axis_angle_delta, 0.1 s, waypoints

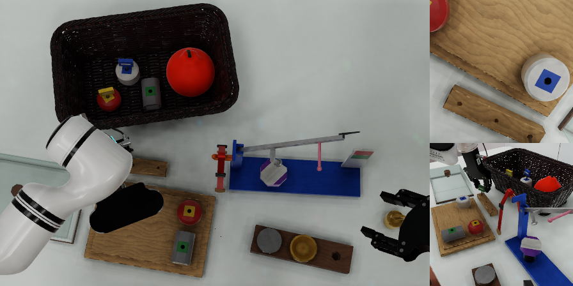R 249 -188 172, 39 66 -64, 86 -52 0, 51. L 368 221 50, 26 11 -96, -37 93 0, 35. Camera 93 41 1025, 29 0 -96, 1 -100 0

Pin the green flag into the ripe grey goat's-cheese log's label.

right position: 0.0 0.0 0.0; rotation: -0.63 -0.19 -0.75 0.6; gripper: 5.2
left position: 0.1 0.0 -0.6; rotation: 0.82 -0.46 -0.34 0.2; gripper: 0.0
